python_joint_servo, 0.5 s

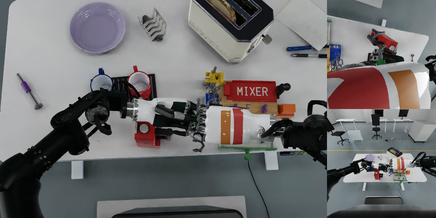R joints 57 -53 30 108 -131 -11 32, 325 -56 307, 8 46 -88, -25 87 43, 25, tips -50 108 195, -57 155 213, -55 106 159, -75 108 152, -96 111 146. L joints -62 17 -13 -62 -17 -43 25, 344 -55 319, -19 -73 66, 23 -68 -69, 17, tips 35 116 188, 39 167 196, 42 129 142, 58 138 132, 77 146 123. Camera 166 35 1075, 26 -1 -97, -3 -100 0
right.servo_j([0.997, -0.922, 0.529, 1.878, -2.280, -0.189, 0.551])
right.gripper.move(0.025)
right.move_thumb(-0.050, 0.108, 0.195)
right.move_index(-0.057, 0.155, 0.213)
right.move_middle(-0.055, 0.106, 0.159)
right.move_ring(-0.075, 0.108, 0.152)
right.move_little(-0.096, 0.111, 0.146)
left.servo_j([-1.075, 0.291, -0.224, -1.076, -0.292, -0.744, 0.428])
left.gripper.move(0.017)
left.move_thumb(0.035, 0.116, 0.188)
left.move_index(0.039, 0.167, 0.196)
left.move_middle(0.042, 0.129, 0.142)
left.move_ring(0.058, 0.138, 0.132)
left.move_little(0.077, 0.146, 0.123)

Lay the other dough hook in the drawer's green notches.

right.servo_j([1.056, -0.906, 0.432, 1.847, -2.279, -0.233, 0.512])
right.gripper.move(0.031)
left.gripper.move(0.000)
left.move_index(0.039, 0.168, 0.196)
